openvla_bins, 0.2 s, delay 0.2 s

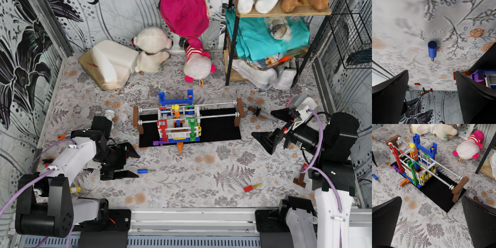R 223 -3 762, -72 -50 48, 68 -65 34, 89. L -182 150 960, 34 45 82, -3 -87 49, 69. Camera 963, -3 -49 -87

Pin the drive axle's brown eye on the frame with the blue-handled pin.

128 128 128 128 128 128 254 128 128 128 128 128 128 199
